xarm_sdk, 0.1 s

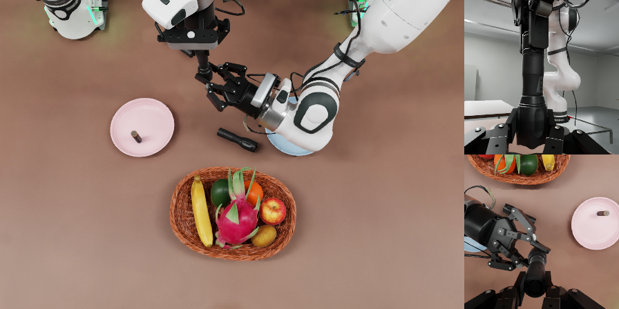R 367 -49 367, -3 -1 -100, 1 -100 1, 27. L 364 -50 271, -44 -85 28, -89 46 0, 38. Camera 856 33 1050, -33 -2 -94, 0 100 -2
right.set_servo_cartesian([366.8, -48.8, 367.1, 179.3, 1.5, 0.4])
right.set_gripper_position(261)
left.set_servo_cartesian([363.6, -50.2, 270.8, -0.2, -73.9, 62.8])
left.set_gripper_position(363)

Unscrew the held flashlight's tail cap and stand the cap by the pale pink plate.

right.set_servo_cartesian([366.6, -48.6, 367.1, 179.9, 1.4, 29.8])
right.set_gripper_position(2)
left.set_servo_cartesian([362.8, -51.3, 272.7, -0.3, -73.8, 62.8])
left.set_gripper_position(0)
